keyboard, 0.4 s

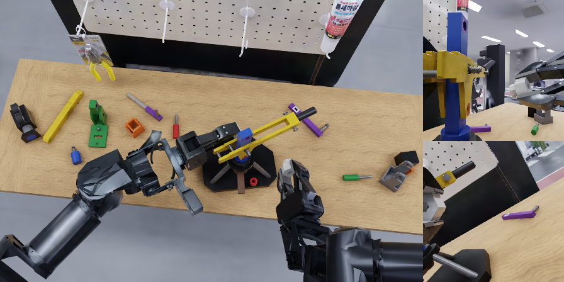R 173 893 275, -7 31 95, -53 79 -30, 32. L 44 865 355, 89 -2 45, 2 100 0, 20. Camera 1164, 0 93 36, 100 0 0

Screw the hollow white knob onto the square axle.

R> a21 r10 s6 i10 q9 l10 x31 L> x20
